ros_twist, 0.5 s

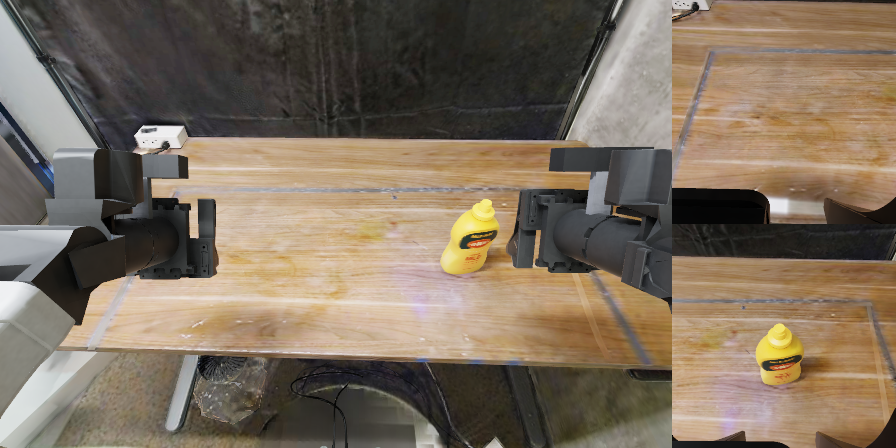R 357 -252 245, 80 0 -59, 1 -100 1, 60. L 338 251 233, 74 2 -68, 1 -100 -1, 74. Camera 39 23 635, 69 2 -73, 2 -100 -1

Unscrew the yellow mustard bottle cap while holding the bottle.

right_twist: {linear: {x: 0.137, y: 0.002, z: -0.017}, angular: {x: 0.02, y: -0.50, z: 0.02}}
right_gripper: {position: 0.058}
left_twist: {linear: {x: 0.000, y: 0.000, z: 0.000}, angular: {x: 0.00, y: 0.00, z: 0.00}}
left_gripper: {position: 0.074}
